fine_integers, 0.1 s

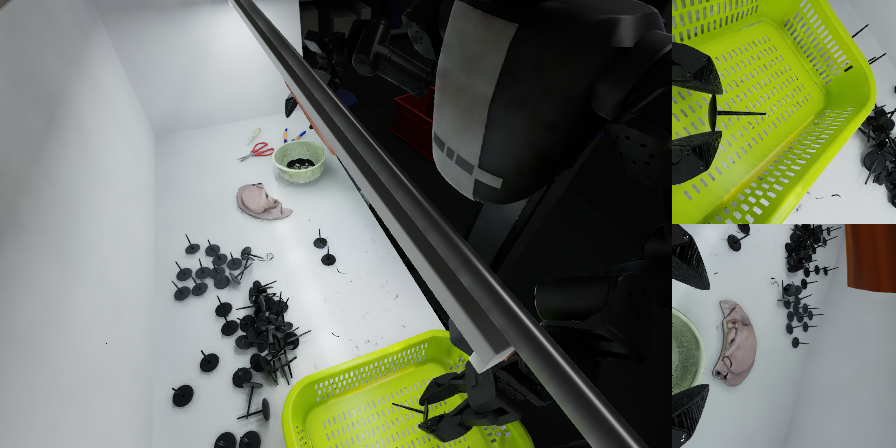R 266 -441 206, 74 33 -59, 40 -92 -1, 92. L 333 313 60, 57 -19 -80, -63 -73 -28, 38. Camera 531 371 700, -29 -61 -74, -90 43 0
26603,-44118,20586,-25880,-5302,-13094,9240,33268,31347,6046,-27035,11371,-9709,3776

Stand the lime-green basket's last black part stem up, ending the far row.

26603,-44118,20586,-25880,-5302,-13094,9240,31938,31839,7744,-26077,12032,-10743,3052
